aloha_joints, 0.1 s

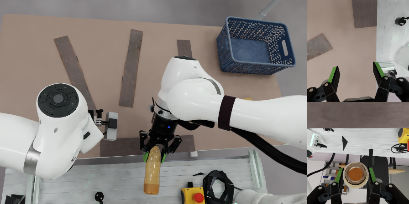R joints 16 14 33 -116 34 101 40, 202 46 99, -72 16 -68, -11 -99 -12, 52. L joints -17 -42 -7 -162 -4 121 73, 289 288 107, 0 -1 -100, -100 -2 0, 73. Camera 146 208 857, 31 -21 -93, -5 -98 20
[-0.292, -0.736, -0.117, -2.829, -0.073, 2.120, 1.279, 0.83, 0.272, 0.241, 0.575, -2.032, 0.600, 1.767, 0.703, 0.59]

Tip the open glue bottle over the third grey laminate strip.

[-0.292, -0.736, -0.117, -2.829, -0.073, 2.120, 1.279, 0.84, 0.312, 0.075, 0.592, -2.128, 0.539, 1.910, 0.754, 0.14]
